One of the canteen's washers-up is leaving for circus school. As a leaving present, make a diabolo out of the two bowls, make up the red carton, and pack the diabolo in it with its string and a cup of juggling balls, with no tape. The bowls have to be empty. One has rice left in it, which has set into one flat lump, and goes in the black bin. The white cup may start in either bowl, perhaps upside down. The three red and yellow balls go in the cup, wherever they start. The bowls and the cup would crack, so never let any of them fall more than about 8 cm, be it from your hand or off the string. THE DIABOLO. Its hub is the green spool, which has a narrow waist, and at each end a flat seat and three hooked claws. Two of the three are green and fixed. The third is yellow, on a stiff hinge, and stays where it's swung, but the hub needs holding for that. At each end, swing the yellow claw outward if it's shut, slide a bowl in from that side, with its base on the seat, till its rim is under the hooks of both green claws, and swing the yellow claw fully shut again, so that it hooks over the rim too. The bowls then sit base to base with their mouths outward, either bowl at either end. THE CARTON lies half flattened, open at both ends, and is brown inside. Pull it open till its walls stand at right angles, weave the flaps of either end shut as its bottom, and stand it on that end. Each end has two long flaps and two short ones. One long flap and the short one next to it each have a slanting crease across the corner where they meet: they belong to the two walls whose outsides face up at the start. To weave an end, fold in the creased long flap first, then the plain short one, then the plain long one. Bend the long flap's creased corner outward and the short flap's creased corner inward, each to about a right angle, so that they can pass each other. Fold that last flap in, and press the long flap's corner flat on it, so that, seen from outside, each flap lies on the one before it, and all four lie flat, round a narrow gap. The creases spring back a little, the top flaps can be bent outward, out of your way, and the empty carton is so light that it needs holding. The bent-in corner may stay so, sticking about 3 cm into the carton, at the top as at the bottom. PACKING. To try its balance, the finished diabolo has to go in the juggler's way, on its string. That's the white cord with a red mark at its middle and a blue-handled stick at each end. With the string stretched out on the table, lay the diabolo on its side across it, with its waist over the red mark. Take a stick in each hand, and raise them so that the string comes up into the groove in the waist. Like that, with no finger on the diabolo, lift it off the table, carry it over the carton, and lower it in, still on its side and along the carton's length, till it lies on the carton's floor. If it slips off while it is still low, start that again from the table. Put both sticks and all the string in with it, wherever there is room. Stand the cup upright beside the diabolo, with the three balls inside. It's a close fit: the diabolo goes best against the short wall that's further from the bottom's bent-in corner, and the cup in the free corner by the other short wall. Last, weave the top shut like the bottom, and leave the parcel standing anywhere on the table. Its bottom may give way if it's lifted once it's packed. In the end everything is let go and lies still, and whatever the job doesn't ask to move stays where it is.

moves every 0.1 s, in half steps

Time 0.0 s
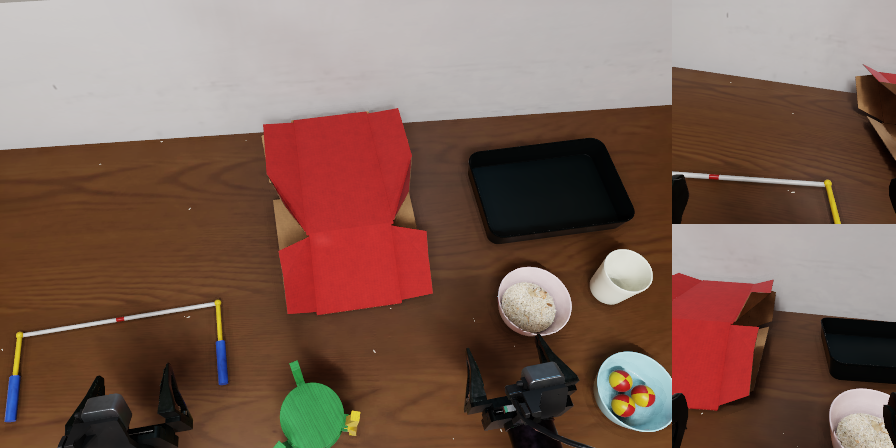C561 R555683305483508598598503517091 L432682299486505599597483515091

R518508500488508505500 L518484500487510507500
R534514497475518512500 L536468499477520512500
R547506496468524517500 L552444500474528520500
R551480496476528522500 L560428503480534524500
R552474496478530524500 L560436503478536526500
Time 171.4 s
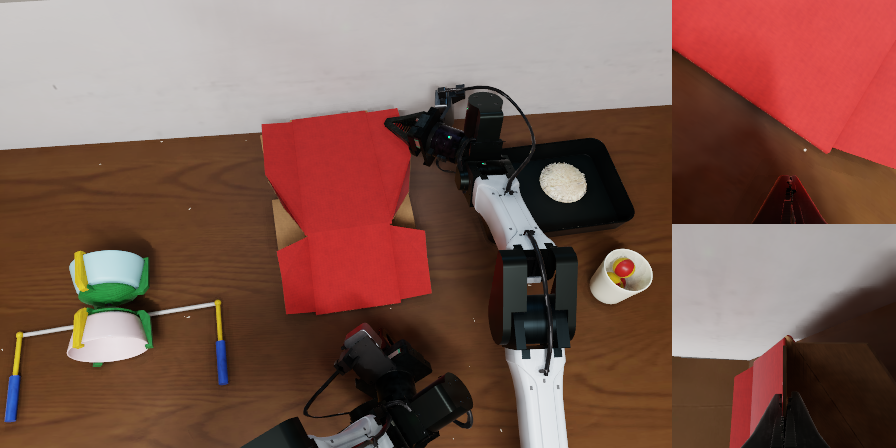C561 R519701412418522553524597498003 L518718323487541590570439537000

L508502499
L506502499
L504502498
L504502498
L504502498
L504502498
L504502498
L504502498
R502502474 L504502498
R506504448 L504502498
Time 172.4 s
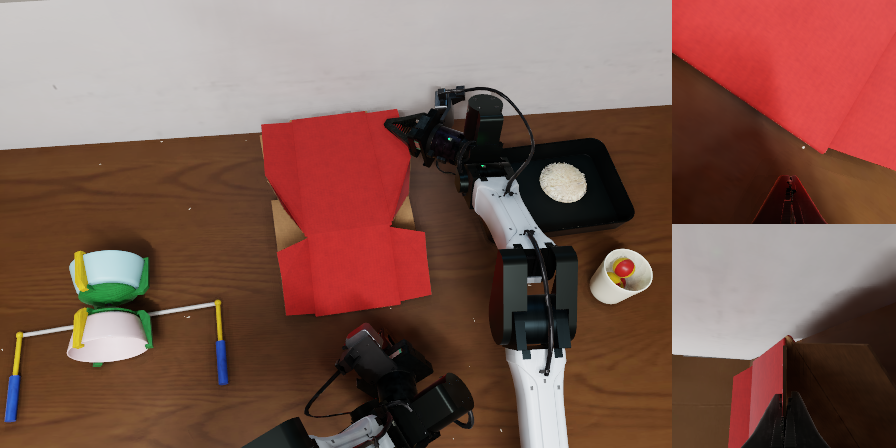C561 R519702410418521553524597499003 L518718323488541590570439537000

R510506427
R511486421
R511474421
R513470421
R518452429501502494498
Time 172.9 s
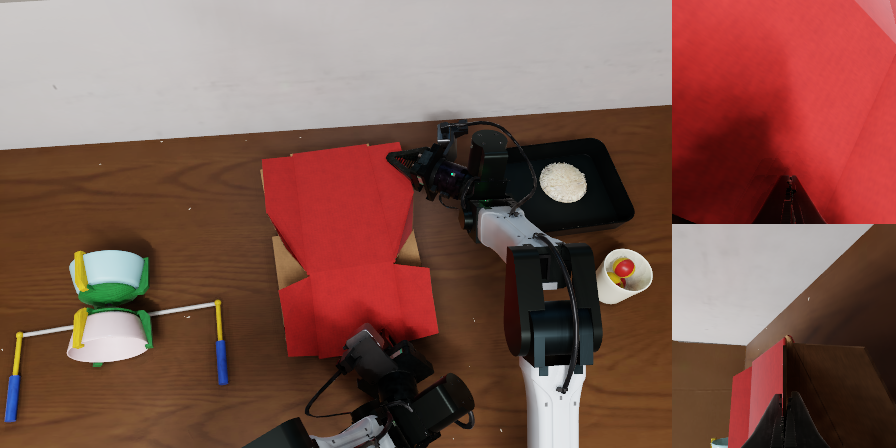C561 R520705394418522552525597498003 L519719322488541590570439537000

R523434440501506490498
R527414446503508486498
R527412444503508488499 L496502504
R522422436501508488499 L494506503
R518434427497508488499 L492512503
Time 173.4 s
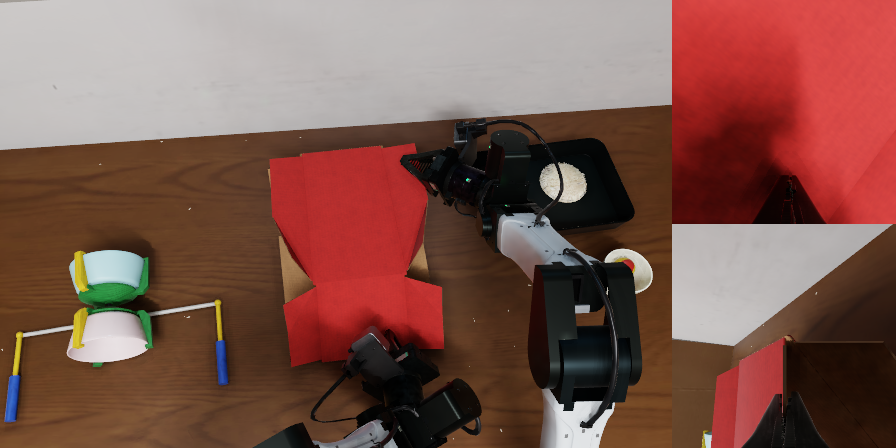C561 R525694387423528557535594502002 L520716322488538592570438535000

R513450423493506489499 L488514505
R509464424493504491499 L487518507494500499500
R500476430492500495499 L485522507492500499500
R497492444490500499499 L485522507492502499500
R494502447490498499499 L485524509492500499500
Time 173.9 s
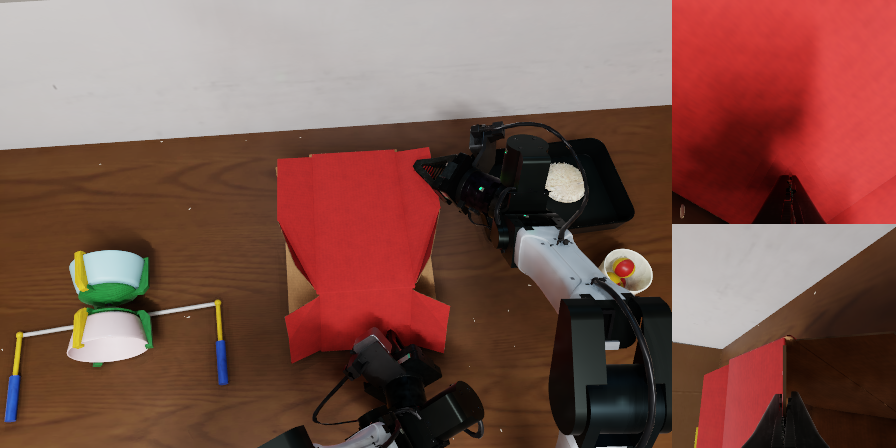C561 R529686378429533562544590502002 L521715321488537592570438534000

R493508445488498499499 L483524509492500499500
R489510443486496499499 L483524509492500499500
R485512442486494499499 L483524509492500499500
R485514444488494501499 L483524509492500499500
R485512444490494499498 L481524508492500499500
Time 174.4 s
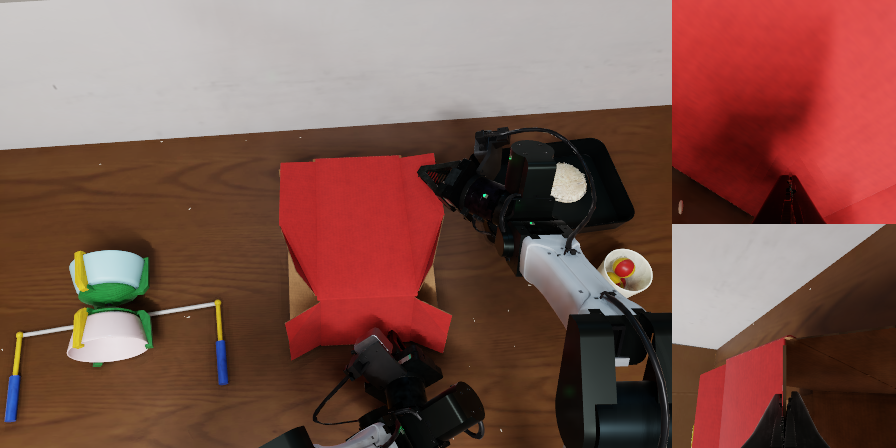C561 R530684374431536563546589501003 L522716321489538592571438534000

R485516446490494499498 L481522510492500499500
R484516450490494499498 L479520510494498501500
R484518458490494499498 L477520510494498501500
R483518462490494499498 L475518510496496502500
R483518466490494499498 L475516512496496502500
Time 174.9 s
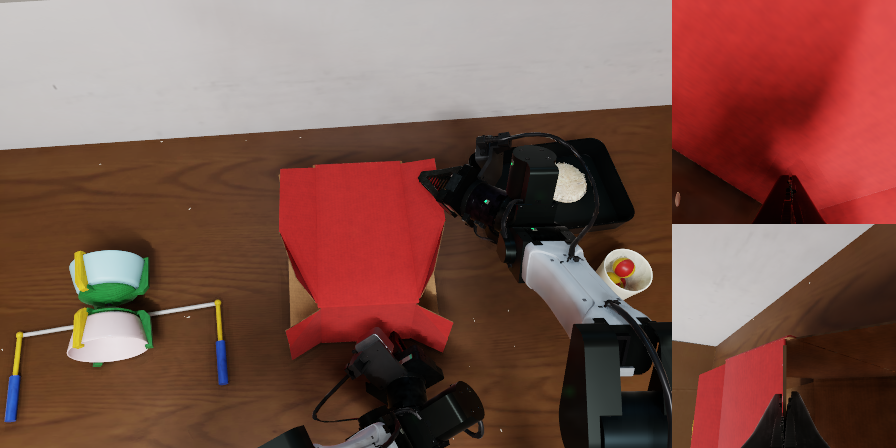C561 R531684371431536562547588500003 L522717321491539591571438534000

R483516466490494499498 L475516512496496502500
R485514467492494499498 L475516512496496502500
R485512469494494499498 L473516512498496502500
R485512469494494501498 L473514512498494502500
R483512468494494501498 L473514512498494504500
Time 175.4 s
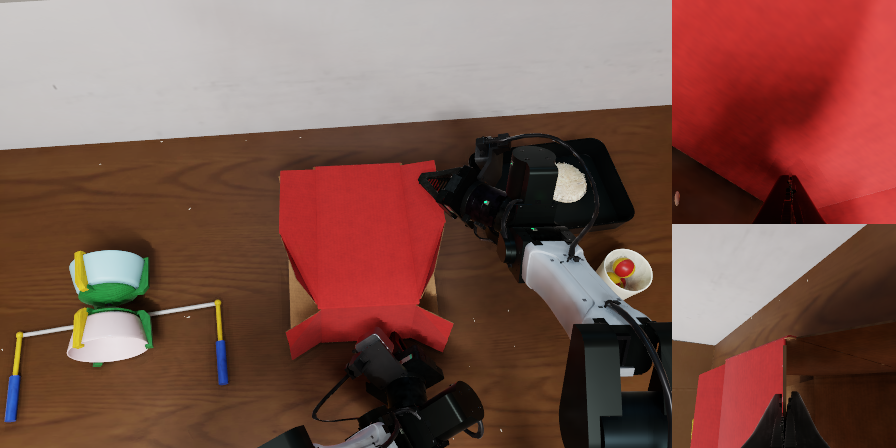C561 R531685371431537562547588499003 L523717321491540591571438534000

R483512468494494501498 L473514512498494504500
R483512468494494499498 L473514512498494502500
R483512468494494499498 L473514512498494502500
R485512469494494501498 L473514512498494504500
R485512469494494501498 L473514512498494502500
R483512468494494499498 L473514512498494502500
R483512468494494499498 L473514512498494502500
R485512469494494501498 L473514512498494504500
R485512469494494501498 L473514512498494502500
R483512468492494499498 L475514510498494504500
R485512469494494499498 L475512508498494504500
R484512471494494499498 L475512508498494504500
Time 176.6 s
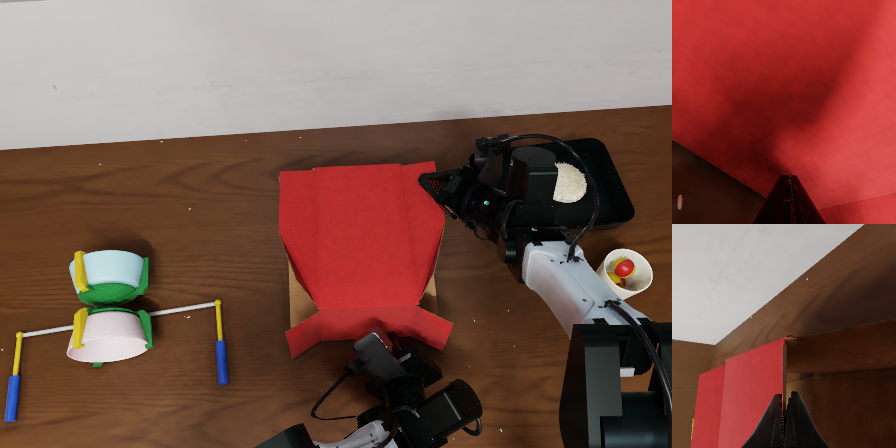C561 R530685371431537562547588499003 L522718321491541591571438534000

R484510471494494499498 L477508508
R484510471494494499498 L479506508
R484510471494494499498 L479506508
R484510471494494499498 L479506508
R484510471494494499498 L479506508
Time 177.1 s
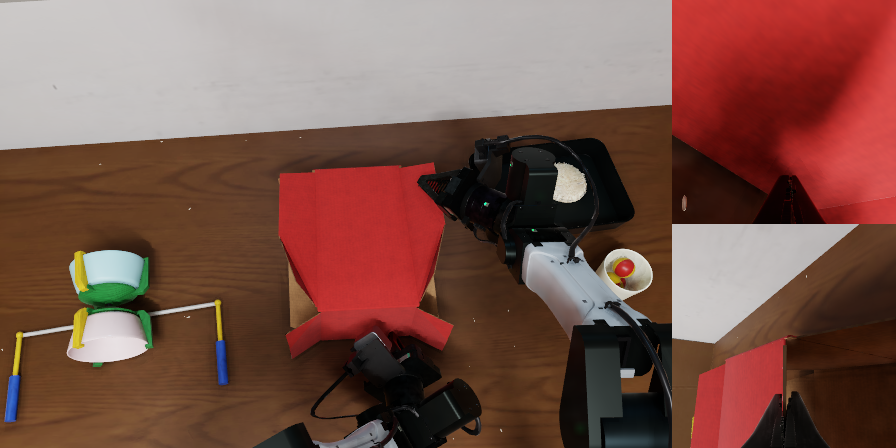C561 R530685370430538561547588498003 L522718321491541591571439535000

R486508477 L479504508
R489506485 L481504508
R493504491 L481502506
R497502494 L483502507
R497504494 L483502507
R500502500500502502498 L467482491498496496500
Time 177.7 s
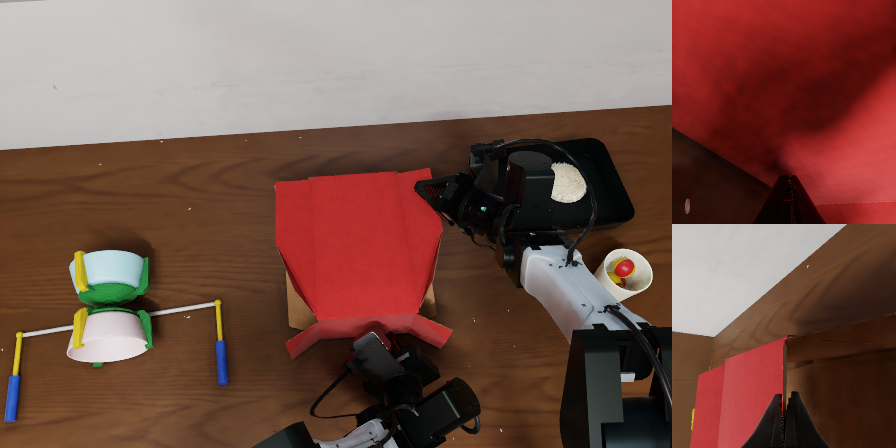C561 R529686368429539559547588499003 L521719321491542590571439535000

R505502506 L452460476495498494500
R509500515502504500498 L441438463493498489500
R511500515 L468426475500500482500
R511500515502506500498 L472422474500500478500
R511500517502506500498 L461436463494500481500
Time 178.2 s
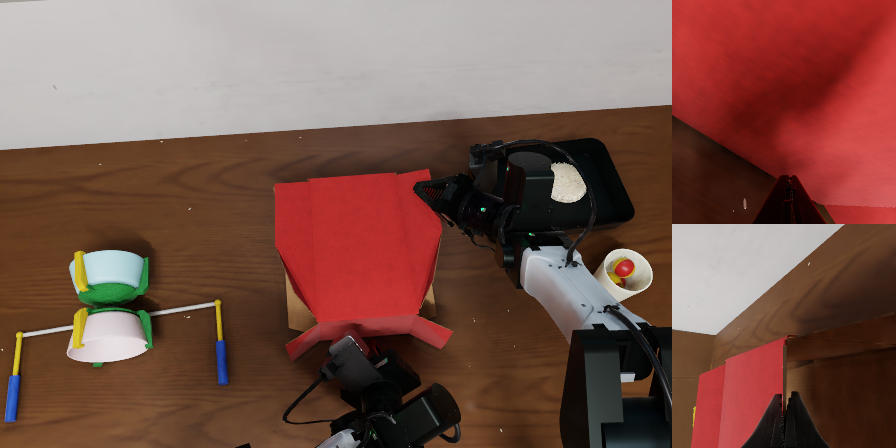C561 R529686368429539559547588499003 L512712315491547588572442539000

R511500515502506500498 L452430454492500481500
R511500515502506500498 L471438467496500478500
R511500515502506500498 L469442467494502473500
R511500515 L455450460488504475500
R511500515 L444444453482504472500
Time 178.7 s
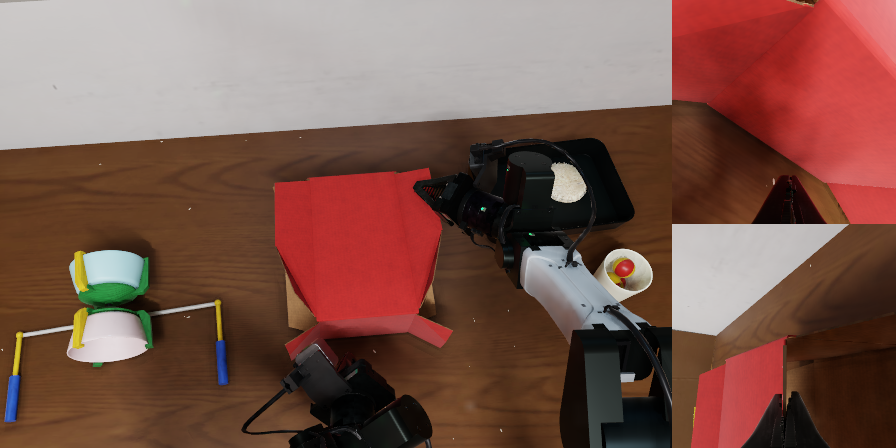C561 R529686368429538559547588500003 L503701307497554584568439542000

R511504513 L464452471490502473500
R511506513 L465458469487504469500
R509506511 L451470462478506470500
R509508511 L453468464480506470500
R509508511 L459464466483512460500
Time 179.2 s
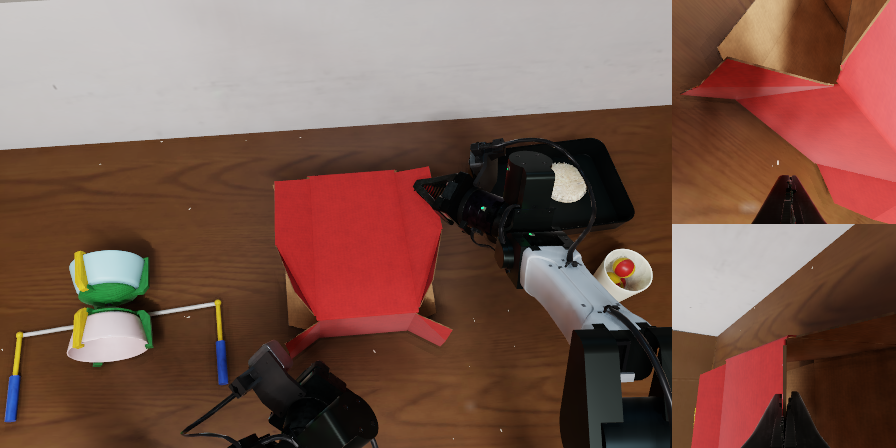C561 R529685368429537559546589500003 L494692302508562578557433547000

R509508511 L455476462481516460500
R509508511 L465488465484516471500
R509508511 L480500474487522467500
R509508511 L479520482485526465500
R507506509 L485532489487524467500
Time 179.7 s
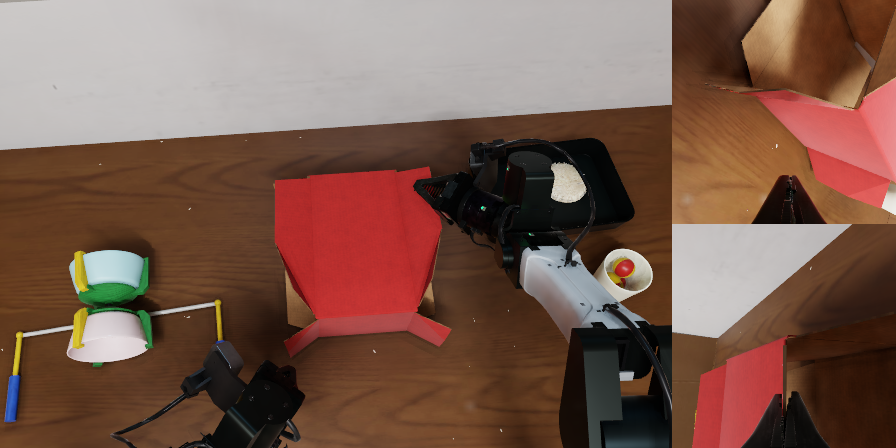C561 R529686368429537560546589499003 L484690300526565572543426551000

R505502506 L507528489490526471500
R503502506 L517528489492526479500
R503500506 L513526489493520483500
R503500506 L511524491495516488500
R503500506 L509524491495514490500
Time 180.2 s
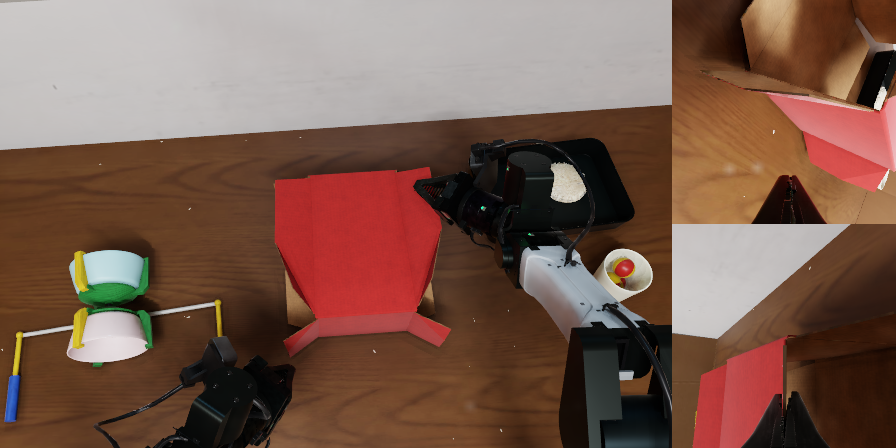C561 R529686368429537560546589498003 L485695301539563567538423551000

R503500506 L506522495497512490500
R503500506 L504520494497510490500
R502500504 L504518494497510492500
R502498504 L505512492499508494500
R502498504 L505508490500506496500
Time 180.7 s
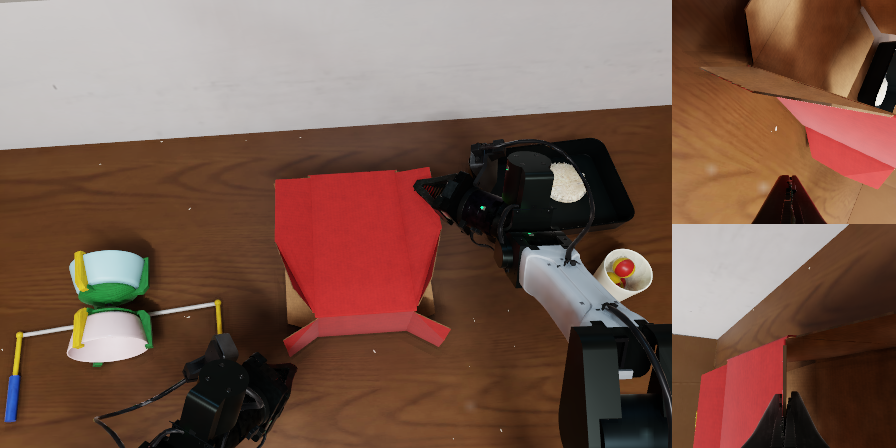C561 R529686369429538560545589498003 L485697302544563564537422551000

R502498504 L503504490500504496500
L503502490
L503502492
L501502492
L501502492
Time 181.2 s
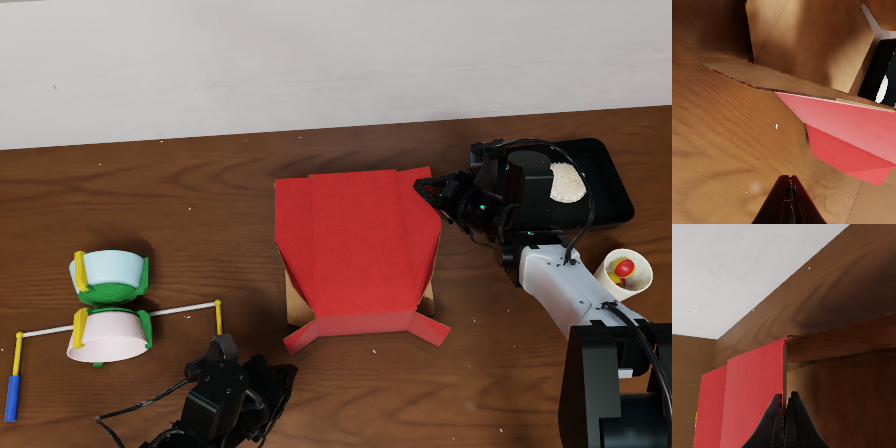C561 R529686369429538560545589498003 L485698302545563564537422551000

L501502492
L501502492
L501502492
L501500494
L502494498
L500494500
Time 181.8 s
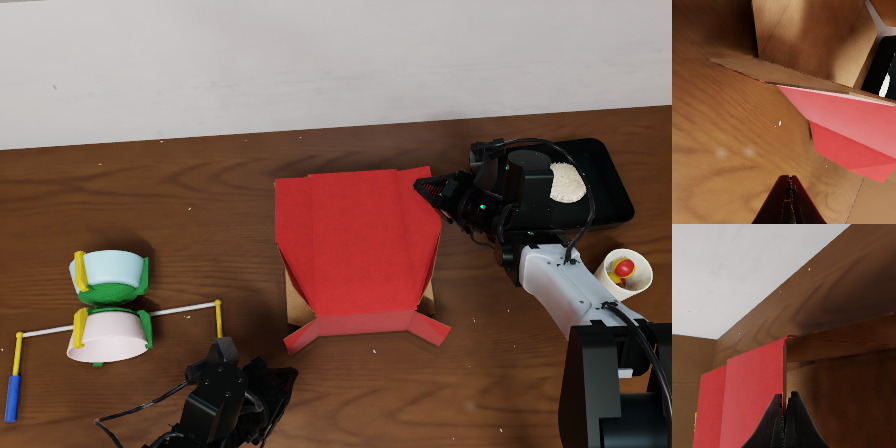C561 R529686369429538560546589498003 L486698301546562563537422551000

L500496500
L500496500
L500496500
L500496500
L500496500
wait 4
L496494522
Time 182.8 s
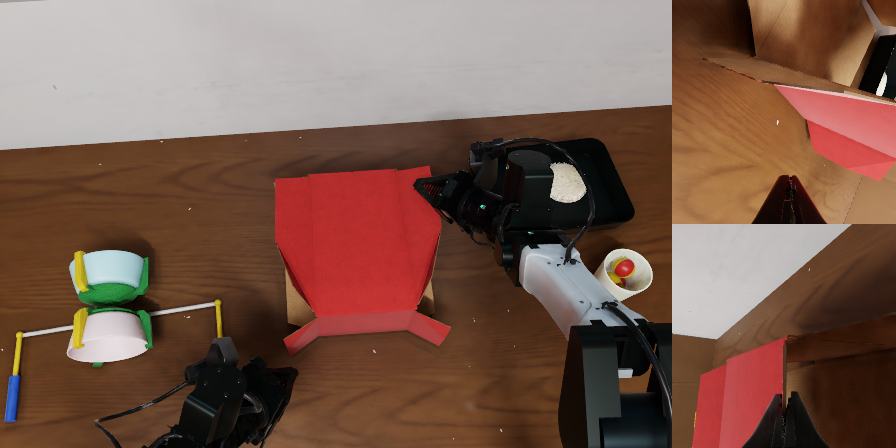C561 R529686369429538560546589498002 L485698301546562564536421550000

L494490546
L491490559
L494480566504504500500
L493476562506506499500
L489478557506506501500
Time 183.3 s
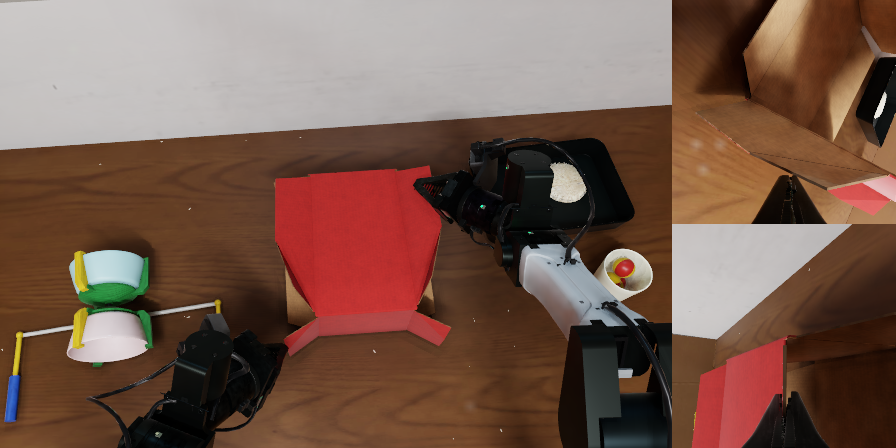C561 R529686369429538560546589499002 L481699311544564563535423553000

L491478555506508501500
L497476560506508501500
L505476563506506499500
L513476563506506499500
L525484558506506499500
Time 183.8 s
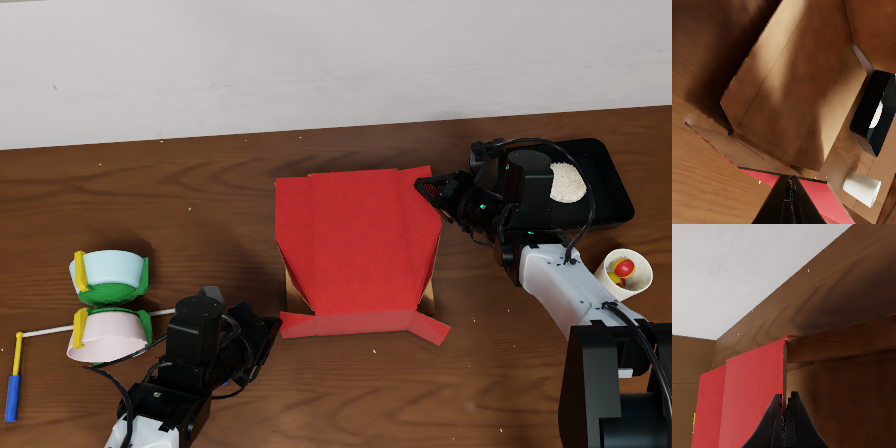C561 R529686369429538560546589499002 L479698321545563563536423552000

L531490555506504499500
L537506537
L542516522
L533512511
L520508506
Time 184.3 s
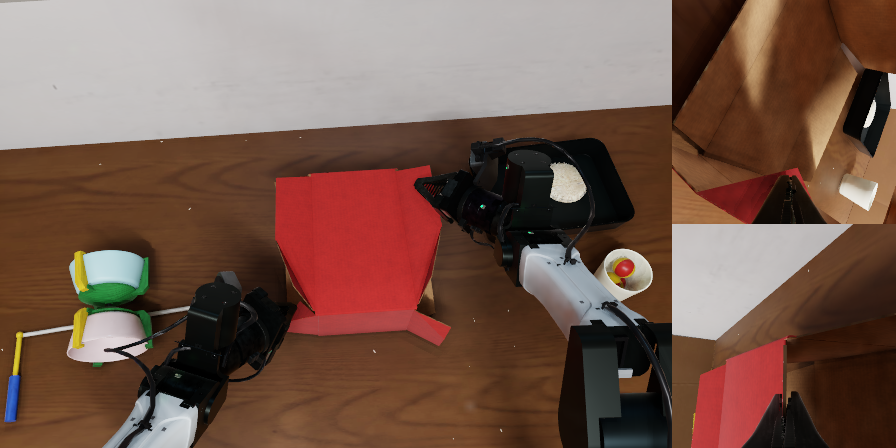C561 R529686369430538560546589499002 L484700326547561564537421548000

L489482511
L466458517
L447438513496504504500
L443412511504510504500
L454406494503520508500
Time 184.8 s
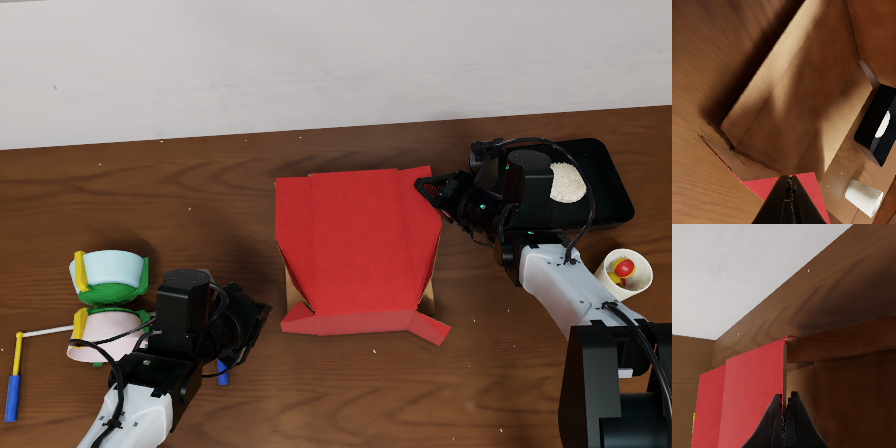C561 R529686369430538560546589499002 L474696324543570558538428558000

L464416477501526512500
L511424493505524508500
L553428517514518505500
L558444523512510501500
L537470515
